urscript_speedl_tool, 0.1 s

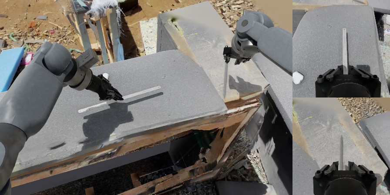R 318 739 733, 10 88 45, 97 0 -22, 26. L -89 768 591, 55 80 23, 37 1 -93, 13. Camera 810, 0 79 61, 100 0 0

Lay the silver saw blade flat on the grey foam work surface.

speedl(in_tool([0.003, -0.001, -0.004, 0.00, 0.00, 0.00]), a=5) # right
rq_move(187) # right
speedl(in_tool([0.000, 0.000, 0.000, 0.00, 0.00, 0.00]), a=5) # left
rq_move(255) # left
